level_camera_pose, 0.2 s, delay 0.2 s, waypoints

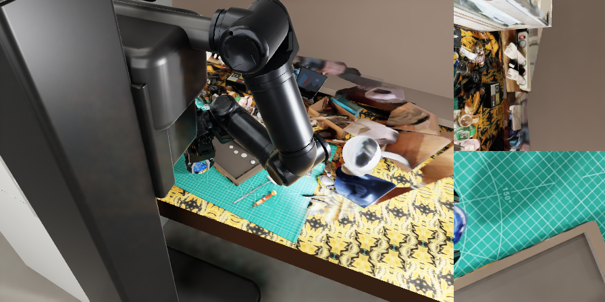R -89 830 797, -7 98 20, 95 0 32, 46. L -263 596 991, 53 29 80, 84 -1 -55, 107. Camera 869, 0 69 72, 100 0 0
R478707449493598520595500532046 L434649498553529580584499445107

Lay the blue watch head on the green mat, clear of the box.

R479710446493598520595500531030
